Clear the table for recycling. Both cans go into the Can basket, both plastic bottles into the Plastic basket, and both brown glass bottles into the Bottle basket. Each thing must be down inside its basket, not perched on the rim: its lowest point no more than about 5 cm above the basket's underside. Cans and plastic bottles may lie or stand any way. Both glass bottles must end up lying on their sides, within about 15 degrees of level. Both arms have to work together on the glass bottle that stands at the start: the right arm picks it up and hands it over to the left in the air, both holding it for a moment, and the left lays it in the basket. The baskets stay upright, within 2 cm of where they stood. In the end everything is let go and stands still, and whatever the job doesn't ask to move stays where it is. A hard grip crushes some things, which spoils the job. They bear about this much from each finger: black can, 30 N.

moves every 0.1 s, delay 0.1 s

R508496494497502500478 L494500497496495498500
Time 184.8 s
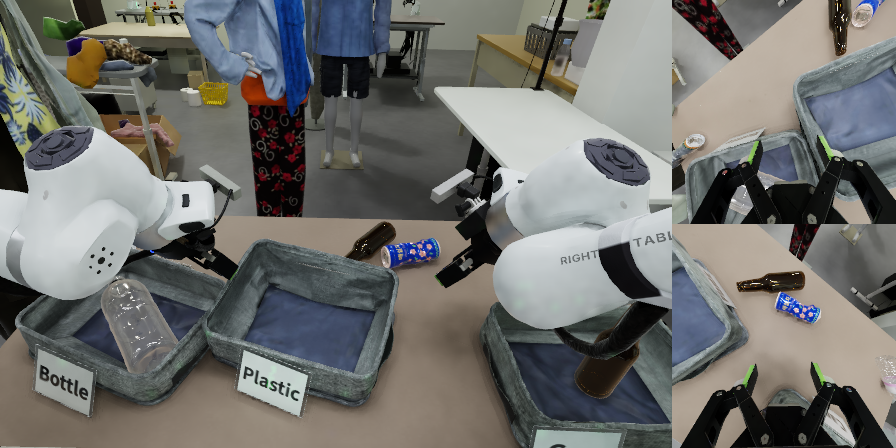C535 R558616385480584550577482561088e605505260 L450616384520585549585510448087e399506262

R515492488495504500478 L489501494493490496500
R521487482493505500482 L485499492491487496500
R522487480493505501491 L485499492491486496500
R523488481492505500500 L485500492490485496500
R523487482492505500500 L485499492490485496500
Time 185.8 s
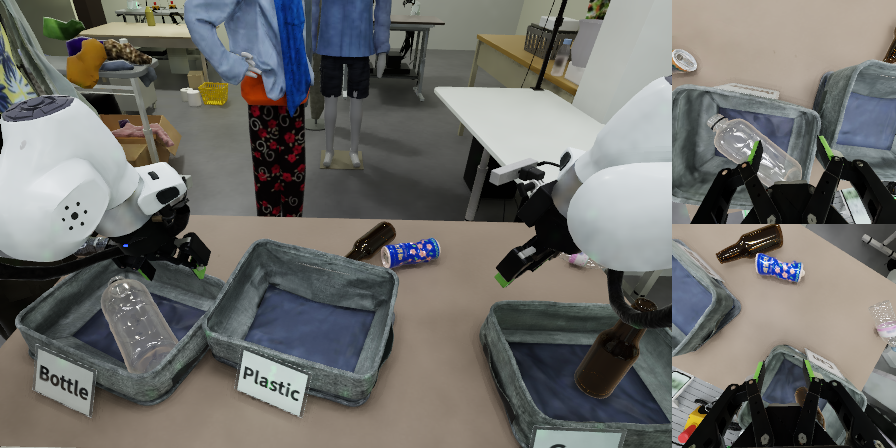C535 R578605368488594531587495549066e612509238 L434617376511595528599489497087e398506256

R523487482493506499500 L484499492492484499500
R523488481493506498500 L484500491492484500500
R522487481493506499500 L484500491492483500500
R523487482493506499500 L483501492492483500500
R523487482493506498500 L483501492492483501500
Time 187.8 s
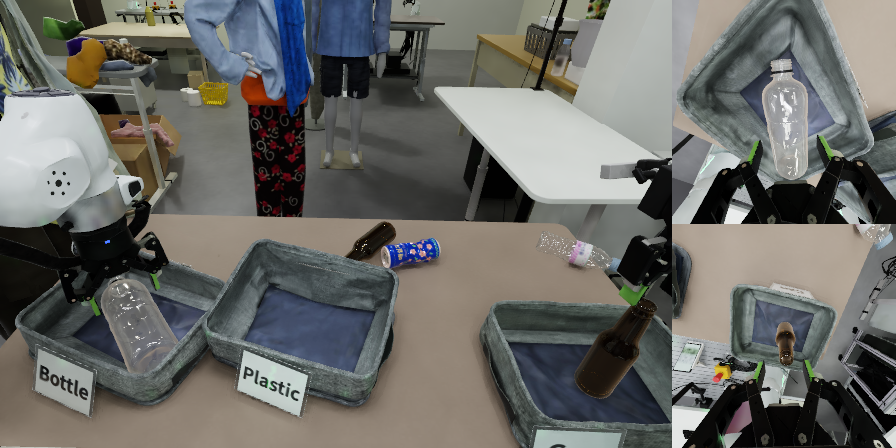C535 R609593343500600500597500522066e610514225 L416623366500600500577500564087e402506259

hold
hold
hold
hold
R502507500 L499510500
R503514501 L497521500500501500500
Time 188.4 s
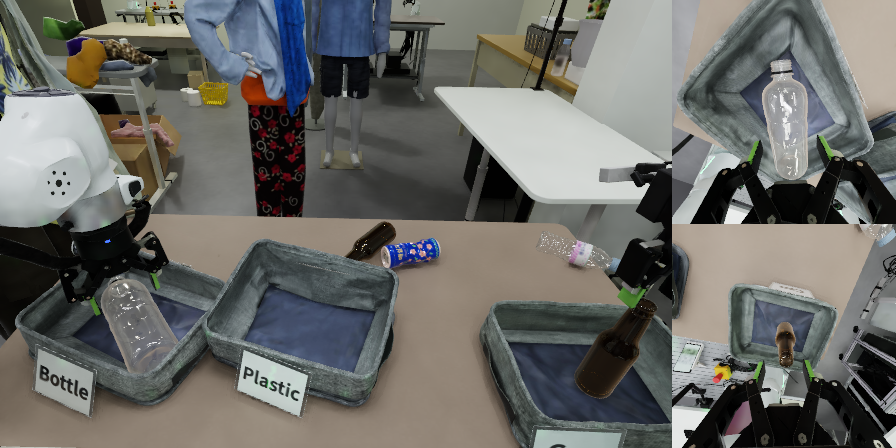C535 R609594343500600500598500522066e609514225 L416623366500600500577500564087e402506260

R503519501 L497529501
R502518501 L499528501
R501513501 L500519501
R501510501 L500515500
R501506501501500500460 L500508500
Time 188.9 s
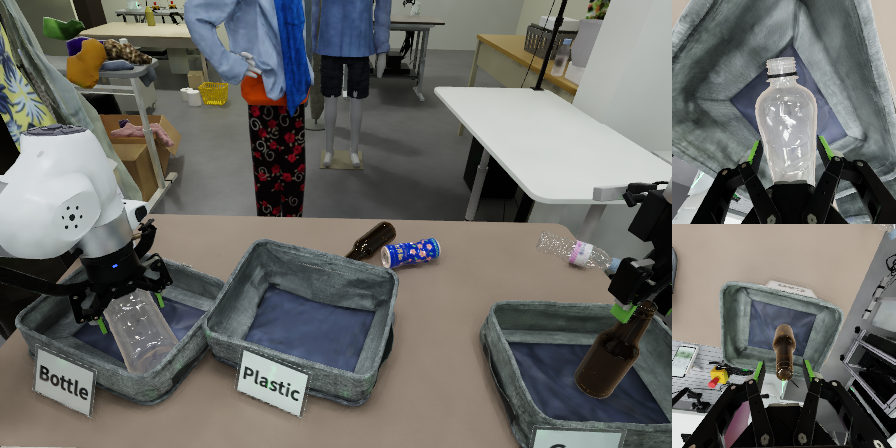C535 R610602344500600500598500522066e609513226 L415635366500600500577501564087e402506267

R501504500501500500460 L500505500
R501502500500500500460 L500501500500500500460
R500501499500500500460 L500501500500500500460
R500501500500500500460 L500501500500500500460
R500501500500500500467 L500502499500500500460
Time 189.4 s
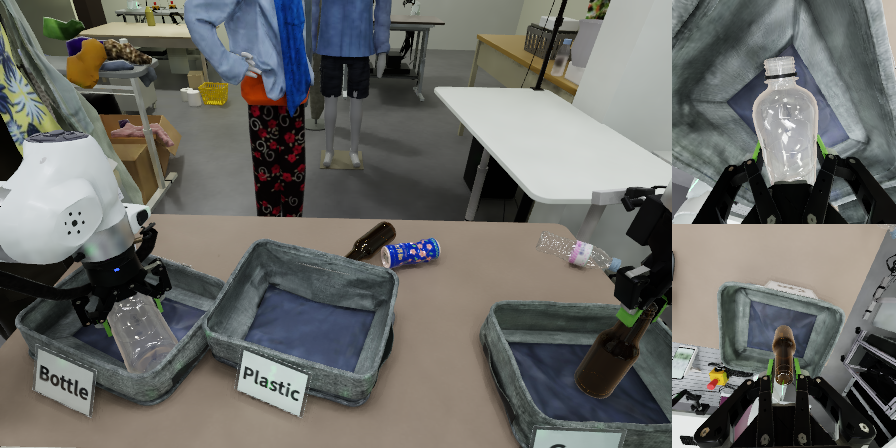C535 R610603344500600500598500521032e609513226 L415637367500600500577500564078e402506268

R500491500500500500470 L500488499500501500460
R500482500500500500470 L500474499500501500460
R498467501499500501470 L501461499499507500490
R495461500499499503490 L502459499497514500490
R487459503498499505490 L503465499496517500490
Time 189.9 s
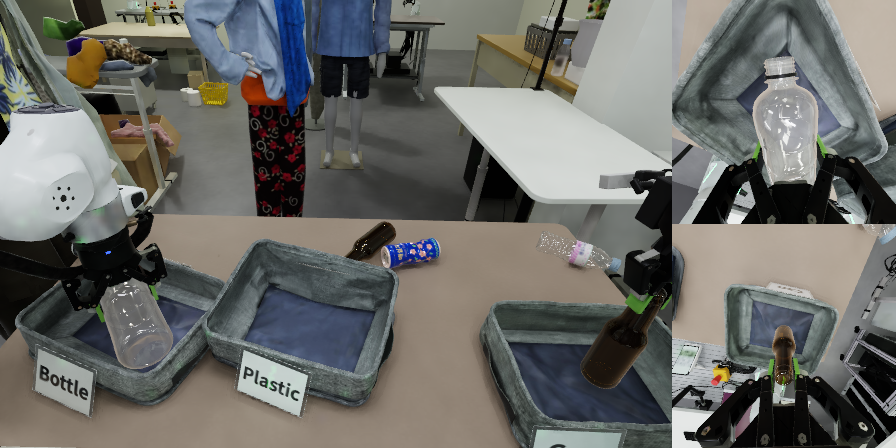C535 R610595344499600500598501521030e610513226 L415626366499600499582501557077e402506262

R483460505498500505490 L503468500496518500490
R480466506498500505490 L506469499496519500490
R480471507498500504490 L509468498497519500490
R484481505498500503490 L511474498497516500490
R487486505 L512480497497513499490
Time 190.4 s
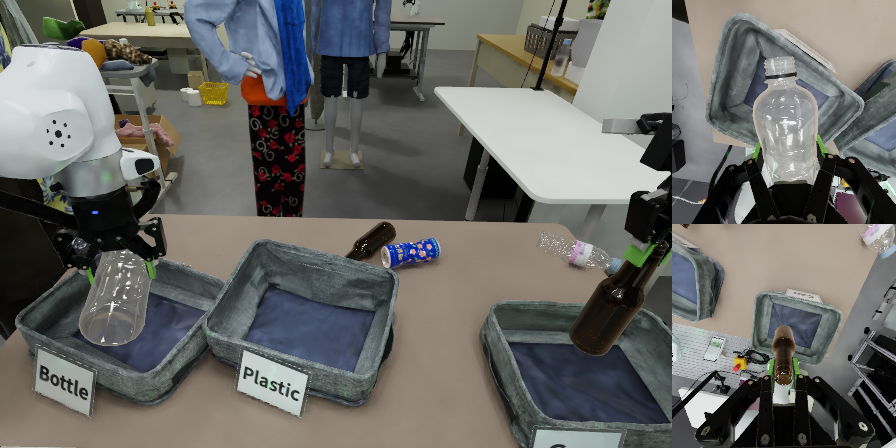C535 R602577346491600497597510522030e611512230 L419610366497600494596504526077e401506258

R493494502 L507491499498507499490
R497497500 L502496501
hold
hold
L502499500
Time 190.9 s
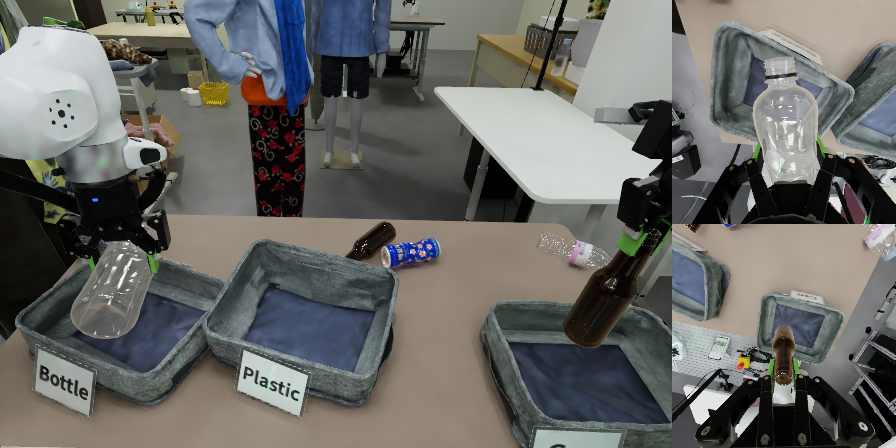C535 R599575347490599496597511522030e611511232 L420607366497600492598504518077e400506258

L502499500
hold
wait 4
L509496498499506500490
L519494497498513500490
L528491497497516499490
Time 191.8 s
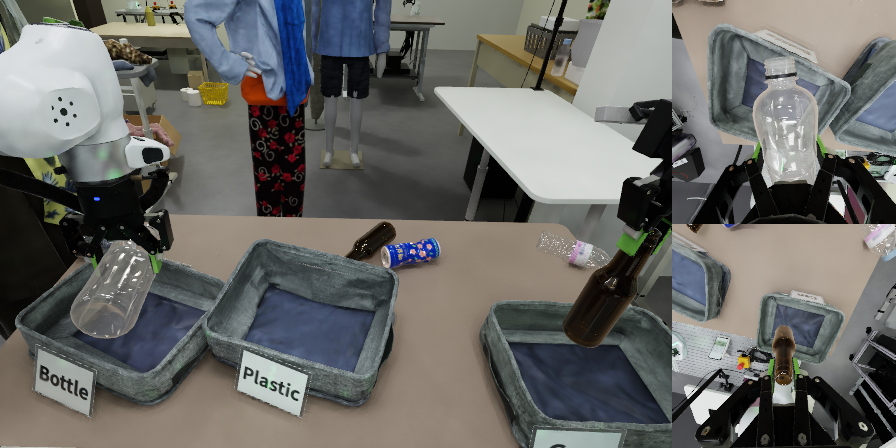C535 R599575347490599496597511522031e611511232 L423606365497600491599504511077e400506259

L528492498496517499490
L527492498495518499490
L528491497496518499490
L529491497496518498490
L527491497496518498490
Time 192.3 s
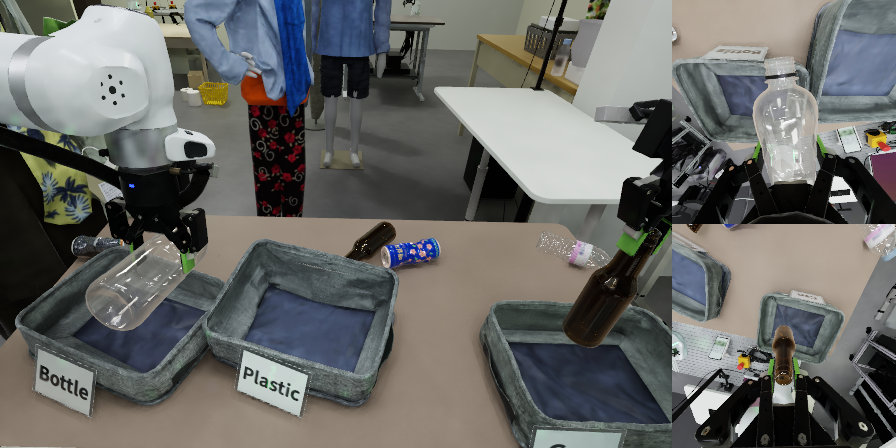C535 R599575347490599496597511522031e611511232 L438601363496599486597501477077e402506264

L527492497496517498490
L528492497496517498490
L528492497495518498490
L528491498495518498490
L529491498496517498490
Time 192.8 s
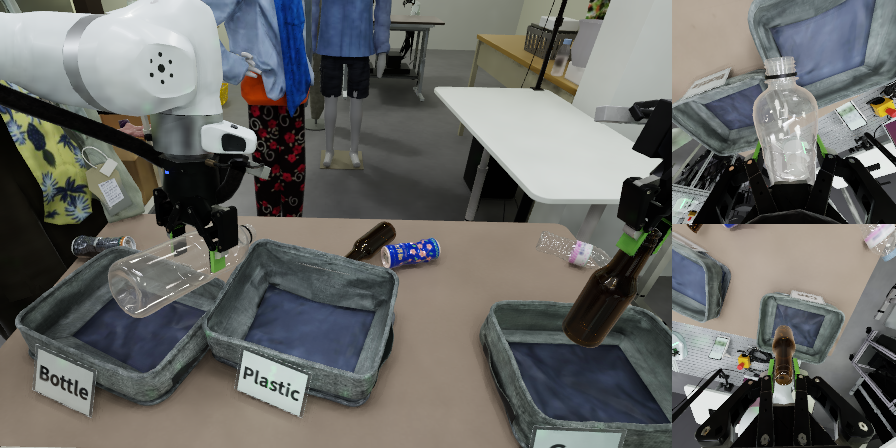C535 R599575347490599496597511522031e611511232 L453597361494598480584494446077e405507270

L528491497496517497490
L527491497495518497490
L527491498495518497490
L529493498495517497490
L529493497496517496490
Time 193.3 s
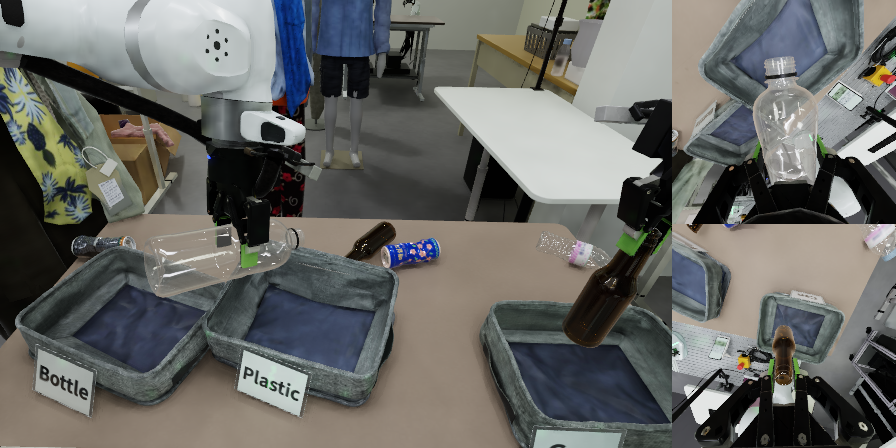C535 R599575347490599496597511522031e611511232 L468592359493597475561484422077e410508278

L528498497495517496490
L528502498495517496490
L527510498495517496490
L526515498496517496490
L518521498495517496490
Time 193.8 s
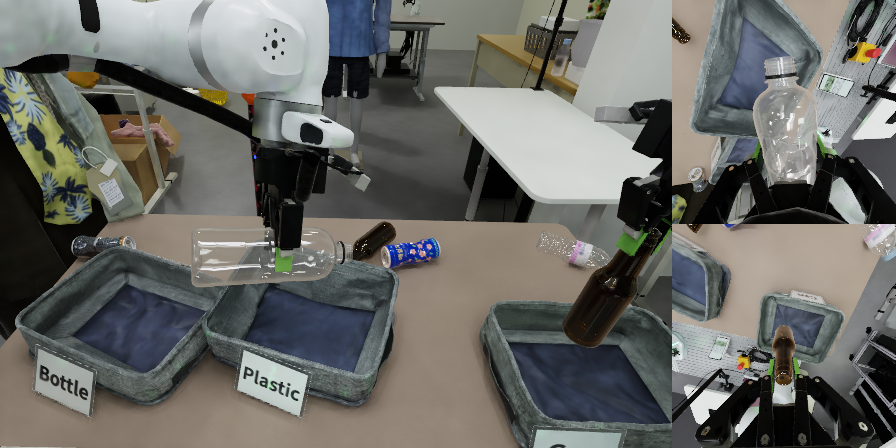C535 R599575347490599496597511522031e611511232 L483593358491595470530473409077e416511287

L514526500495517495490
L507529502495517495490
L504530501496517494490
L501530500496517494490
L499531501496516495490
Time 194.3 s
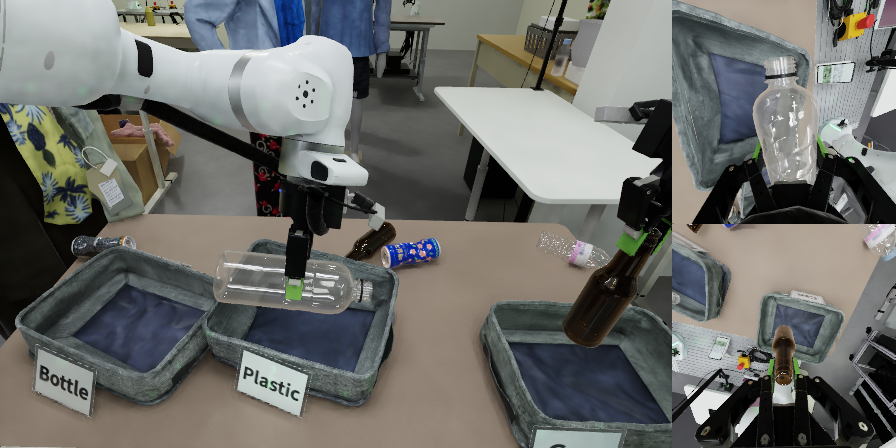C535 R599575347490599496597511522031e611511232 L488607357490593464496463407077e420515294

L499532502496514495490
L501533502497513495490
R492492502501500502490 L500534501498508497490
R484485504501500504490 L499534500
R475482506501500505490 L500531501
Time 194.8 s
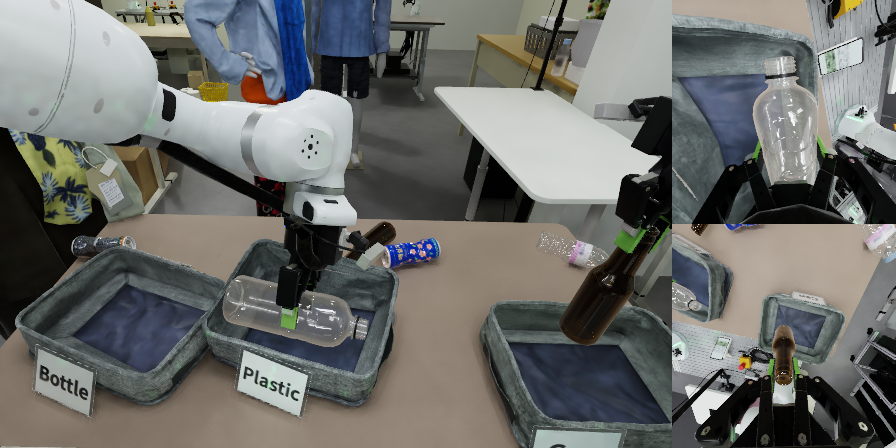C535 R597573348488599497597512522031e611511232 L488624357489591460474459413077e423519300

R472486508501501504490 L500528501
R469492511501501504490 L500521501
R468495511501500504490 L499517501
R468498510501500504490 L499508501501500501514
R468499511501501504490 L499502501501500501510
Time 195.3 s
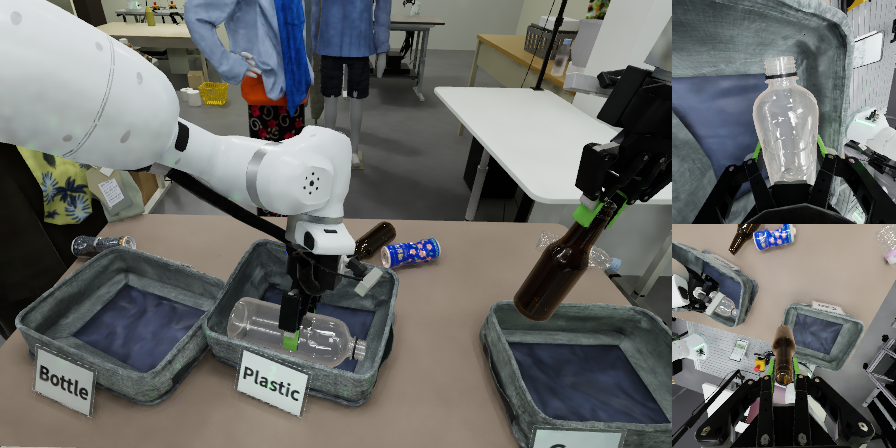C535 R582567352480598499596520522031e611510235 L488635357489591460474459413077e424521303

R468501510502501504490 L501491504501499498510
R468503511502500504490 L502482508501499496505
R468505510501500504490 L502476510502497490500
R468506510501501504490 L502477509502496486500
R469505511501501504490 L501479507503495484500
